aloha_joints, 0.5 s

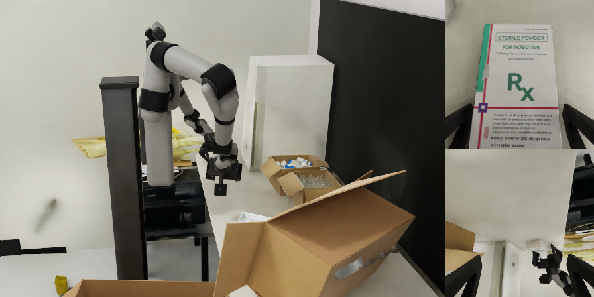R joints -80 46 -128 -116 -128 5 -8, 219 -42 119, 19 62 -76, -96 29 -1, 79. L joints -5 81 -46 -69 31 -49 -49, 256 398 17, 20 -70 -69, -96 -28 0, 84. Camera -59 -1743 866, 15 93 -34, 99 -16 0
[-0.079, 1.412, -0.805, -1.203, 0.539, -0.862, -0.862, 0.94, -1.404, 0.802, -2.227, -2.016, -2.239, 0.088, -0.136, 0.87]

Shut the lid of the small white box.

[-0.116, 1.570, -0.865, -1.270, 0.668, -0.919, -0.928, 0.96, -1.404, 0.802, -2.227, -2.016, -2.239, 0.088, -0.136, 0.89]
